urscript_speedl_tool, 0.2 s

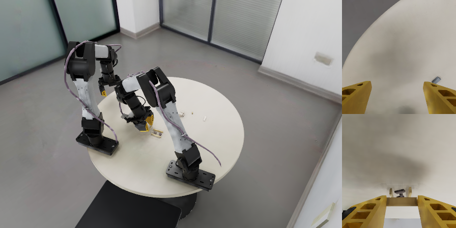R -110 845 774, 39 91 -15, 38 -1 93, 39. L -316 799 982, 0 100 -2, 92 1 40, 68. Camera 877, 0 70 71, 100 0 0

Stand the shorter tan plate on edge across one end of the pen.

speedl(in_tool([0.001, -0.008, 0.036, 0.04, -0.14, -0.01]), a=5) # right
rq_move(163) # right
speedl(in_tool([0.007, 0.000, -0.007, 0.00, 0.02, 0.01]), a=5) # left
rq_move(70) # left
